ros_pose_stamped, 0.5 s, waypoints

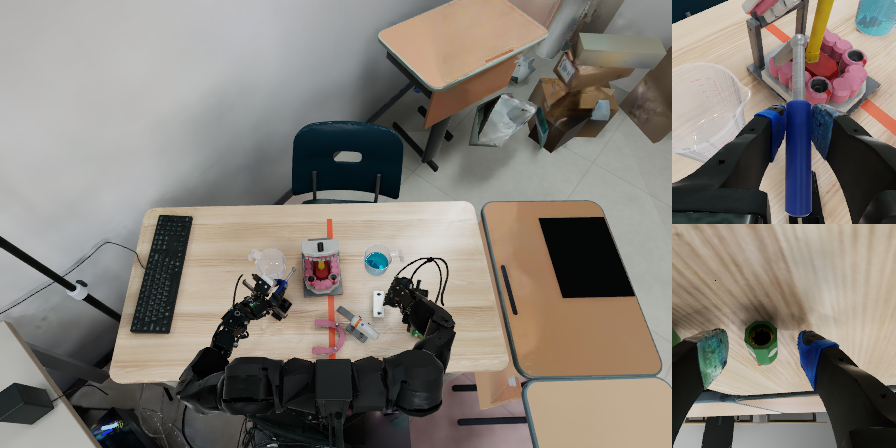R 265 -287 12, -12 -43 -89, 95 -30 2, 43. L 334 141 126, 70 -59 -41, -64 -76 0, 16. Camera -113 7 1295, 49 -2 -87, -2 -100 1
right_pose: {position: {x: 0.2648, y: -0.2865, z: 0.0122}, orientation: {x: 0.786, y: 0.574, z: -0.179, w: 0.143}}
right_gripper: {position: 0.0430}
left_pose: {position: {x: 0.3340, y: 0.1408, z: 0.1264}, orientation: {x: 0.788, y: -0.288, z: 0.511, w: 0.186}}
left_gripper: {position: 0.0158}

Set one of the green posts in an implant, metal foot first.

right_pose: {position: {x: 0.2645, y: -0.2862, z: 0.0109}, orientation: {x: 0.787, y: 0.574, z: -0.180, w: 0.137}}
right_gripper: {position: 0.0000}
left_pose: {position: {x: 0.3333, y: 0.1419, z: 0.1247}, orientation: {x: 0.789, y: -0.288, z: 0.511, w: 0.185}}
left_gripper: {position: 0.0000}
